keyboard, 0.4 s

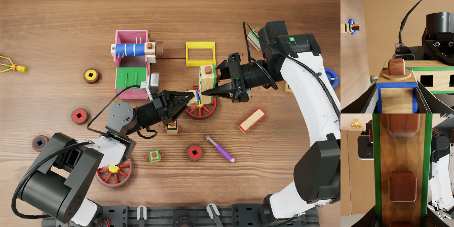R 81 629 280, -94 32 -11, 11 0 -99, 31. L 45 698 275, 93 -7 37, -7 -100 0, 31. Camera 905, -1 95 32, 100 1 0

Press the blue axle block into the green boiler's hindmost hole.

R> a7 r7 s3 q1 j3 x31 L> d4 r3 s3 k1 e2 j1 x31
